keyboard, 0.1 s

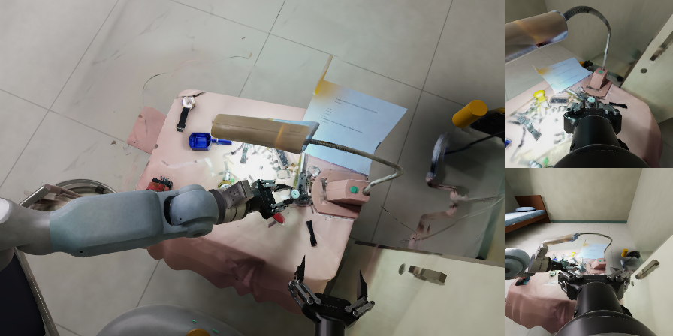R 150 715 14, 19 55 81, 97 2 -24, 104. L 99 902 184, 73 64 25, 35 -3 -94, 30. Camera 949, 0 96 27, 100 0 0

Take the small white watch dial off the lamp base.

L> a9 f2 w6 x21
